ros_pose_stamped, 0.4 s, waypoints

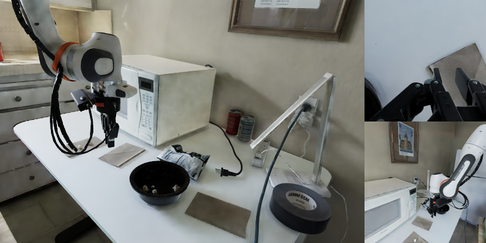R 432 113 98, -1 -1 -100, 28 96 -2, 26. Camera 60 -517 471, 71 60 -37, 67 -74 8
pose: {position: {x: 0.4323, y: 0.1132, z: 0.0979}, orientation: {x: -0.143, y: -0.990, z: 0.008, w: 0.004}}
gripper: {position: 0.0260}

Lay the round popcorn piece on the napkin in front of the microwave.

pose: {position: {x: 0.4436, y: -0.0595, z: 0.1064}, orientation: {x: -0.171, y: -0.985, z: 0.000, w: 0.002}}
gripper: {position: 0.0254}
